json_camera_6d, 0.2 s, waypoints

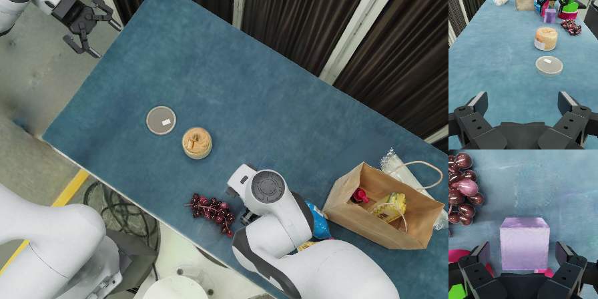R 94 147 1337, 2 22 98, 64 -75 16, 80. L -309 -286 1337, 71 56 42, -54 82 -19, 85. Camera 1377, 0 -22 -98
{"right": {"position": [0.094, 0.147, 1.337], "rotation": [-0.767, -0.624, 0.149, 0.641, -0.751, 0.156], "gripper": 0.080}, "left": {"position": [-0.309, -0.286, 1.337], "rotation": [0.453, 0.095, -0.886, -0.540, 0.821, -0.188], "gripper": 0.085}}

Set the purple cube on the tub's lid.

{"right": {"position": [0.089, 0.142, 1.343], "rotation": [-0.766, -0.628, 0.138, 0.643, -0.746, 0.172], "gripper": 0.040}, "left": {"position": [-0.309, -0.286, 1.337], "rotation": [0.453, 0.095, -0.886, -0.540, 0.821, -0.188], "gripper": 0.085}}
